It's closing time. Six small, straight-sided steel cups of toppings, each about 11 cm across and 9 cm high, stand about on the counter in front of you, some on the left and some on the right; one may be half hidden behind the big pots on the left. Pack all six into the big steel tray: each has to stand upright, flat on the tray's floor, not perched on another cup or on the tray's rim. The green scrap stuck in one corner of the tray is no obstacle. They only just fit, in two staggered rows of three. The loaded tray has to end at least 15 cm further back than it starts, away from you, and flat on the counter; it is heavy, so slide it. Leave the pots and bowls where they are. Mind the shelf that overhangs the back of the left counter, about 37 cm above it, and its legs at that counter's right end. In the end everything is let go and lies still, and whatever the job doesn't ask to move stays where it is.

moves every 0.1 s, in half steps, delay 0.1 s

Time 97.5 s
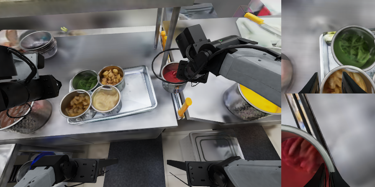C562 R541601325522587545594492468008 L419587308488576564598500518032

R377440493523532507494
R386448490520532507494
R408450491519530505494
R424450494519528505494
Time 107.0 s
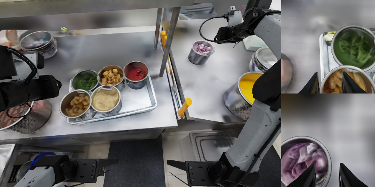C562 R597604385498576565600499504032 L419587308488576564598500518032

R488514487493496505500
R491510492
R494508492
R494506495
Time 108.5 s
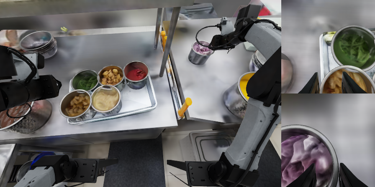C562 R597618387495580560600502505032 L419587308488576564598500518032

R509520518510500498500
R505512512507500498500
R504508508
R504504508
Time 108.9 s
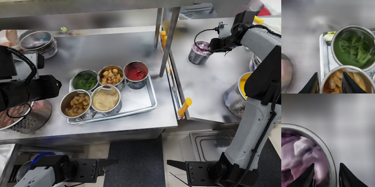C562 R597620388496578562600501505032 L419587308488576564598500518032

R503504505
R503506505
R503506505
R502506504
R505506504
R502506504
R503506503
R503506503
R503506503
R503506503
R503506503
R503506503
R503506503
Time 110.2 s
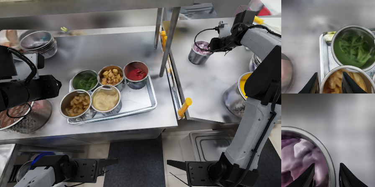C562 R598619389496577563600500505032 L419587308488576564598500518032

R503508503
R502508501
R502508501
R502508501
R502508501
R502508501
R502508501
R502508501
R503508500500500500468
R502506501500500500468
R503506500500500500488
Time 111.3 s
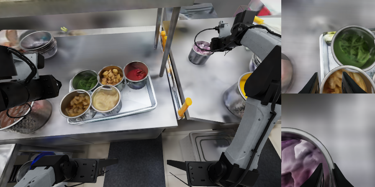C562 R598619389496577564600501505009 L419587308488576564598500518032

R501508498497500500492
R501508498497500500492
R501508498498500499492
R502464504506500500492
R502420510513498500492
R485398490516496500492
R470378470518492500492
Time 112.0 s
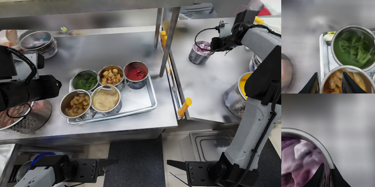C562 R598618389496577563600501506009 L419587308488576564598500518032

R443374434518488500492
R425366416521484500492
R411370410524482499492
R398382416525480498492
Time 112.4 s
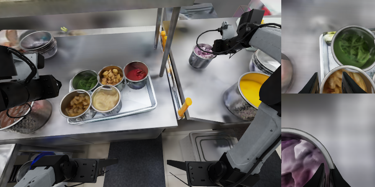C562 R589609370492579561599502510009 L419587308488576564598500518032

R389400417524480499492
R391414416521482500492
R391420416521484500492
R391420418520486501492
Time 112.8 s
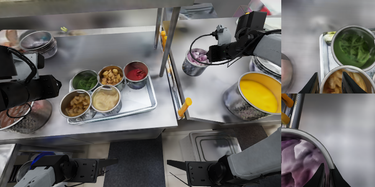C562 R571604353485578561598502521009 L419587308488576564598500518032

R388424422520490501492
R386428425520494501492
R383438425517500501492
R382444426514502502492
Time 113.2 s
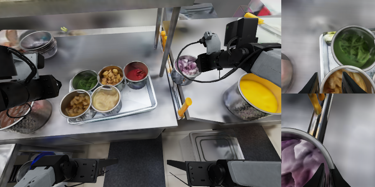C562 R553600340481576562596501529009 L419587308488576564598500518032

R382450432513506503492
R384456433513510503492
R389464436510514503493
R397470439509516505493
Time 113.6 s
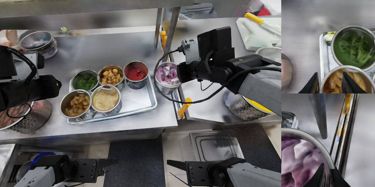C562 R530597328478575562594499535009 L419587308488576564598500518032

R416472450509518505493
R434474457507520504493
R455478467507520504493
R465478476505518504493
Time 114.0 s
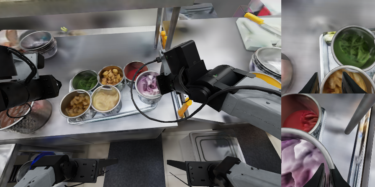C562 R515598318479576562594499534009 L419587308488576564598500518032

R484476494506516505493
R495474506507514504493
R500466513510512506493
R497462513510510506493
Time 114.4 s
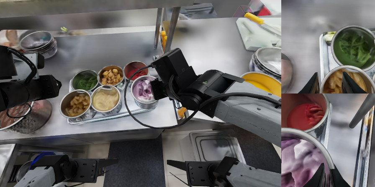C562 R514600316482577561595499530009 L419587308488576564598500518032

R494462513510508506493
R494460513510506506493
R493460512512506507493
R493460512512506507493
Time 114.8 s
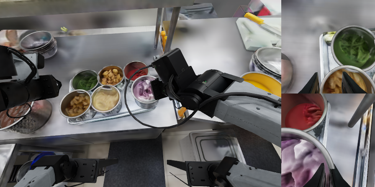C562 R514600316483578561596499529009 L419587308488576564598500518032

R493460512513506506493
R493460512513506506493
R493460512513506506493
R493460512512506507493
R493460512512504507493
R493460512512504507493
R493460512512504507493
R493460512512504507493
R493460512512504507493
R493462512512504507493
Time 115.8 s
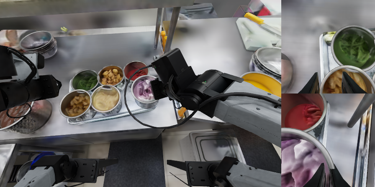C562 R514599316483577562596499529009 L419587308488576564598500518032

R494466510510504506493
R496474507509502505493
R496478505506502505493
R496480505506502505493
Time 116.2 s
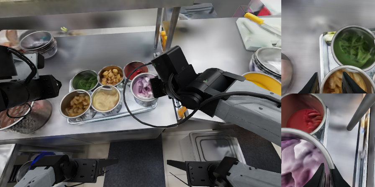C562 R514597317483576563596499528009 L419587308488576564598500518032

R496480505506502505493
R497482503505500504493
R497482503505500504493
R482486506
R468490507502500501493
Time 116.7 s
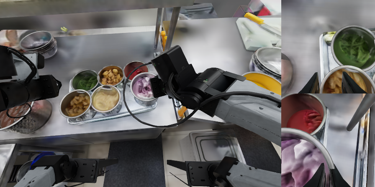C562 R513596317482575564596499528009 L419587308488576564598500518032

R457496508499500502493
R455508509
R462520507493504496493
R464522506491504495493
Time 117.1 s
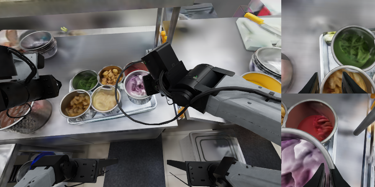C562 R505597318481576562596500529009 L419587308488576564598500518032

R462522507493504496493
R464520509494504498493
R468522510496506499493
R471526510
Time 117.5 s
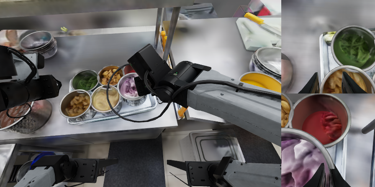C562 R499600318482579559596500529009 L419587308488576564598500518032

R484534510
R494542508
R500546503
R508558499
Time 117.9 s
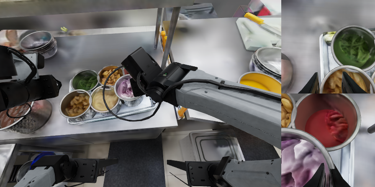C562 R497604319482579559596501528009 L419587308488576564598500518032

R513564498
R508560499
R506544502
R505530504
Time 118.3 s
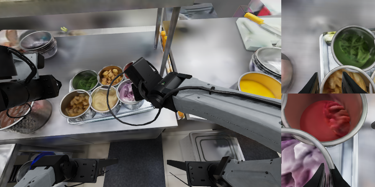C562 R498611318483579559596500528009 L419587308488576564598500518032

R505520504
R506518502
R508520499
R510522498
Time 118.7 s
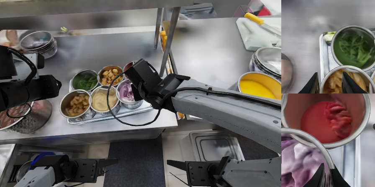C562 R497611319482578560596501528009 L419587308488576564598500518032

R510520498
R507516498
R507518498
R507518498
R507516498
R507516498
R507518498
R507518498
R507518498
R507516498
R507516498
R507518498
R507516498
R507516498
R507516498
R507516498
R507516498
R506484492500500497525
R506452490503500497525
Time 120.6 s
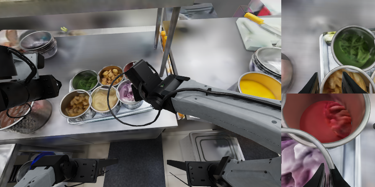C562 R498611319483578560596501527022 L419587308488576564598500518032

R506412474504500498519
R505376460506500500500
R499374436509500502500
R502400420510502501500
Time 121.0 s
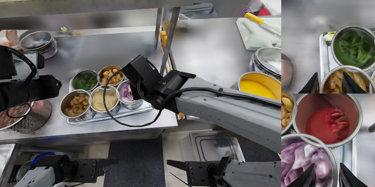C562 R495597316480574564596502527032 L419587308488576564598500518032

R497464398508506496500
R491508390510510495500
R481554390517512496500
R474580400523514498500
